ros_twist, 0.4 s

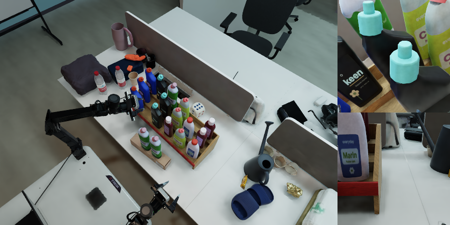R 249 -309 175, 100 -3 -3, -3 -100 2, 88. L 431 131 326, 89 -32 -32, -43 -81 -40, 57. Camera 46 -476 1364, 37 37 -85, 71 -70 1

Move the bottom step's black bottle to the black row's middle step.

right_twist: {linear: {x: 0.000, y: 0.000, z: 0.000}, angular: {x: 0.00, y: 0.00, z: 0.00}}
right_gripper: {position: 0.088}
left_twist: {linear: {x: -0.001, y: -0.038, z: 0.004}, angular: {x: -0.04, y: 0.01, z: -0.04}}
left_gripper: {position: 0.058}
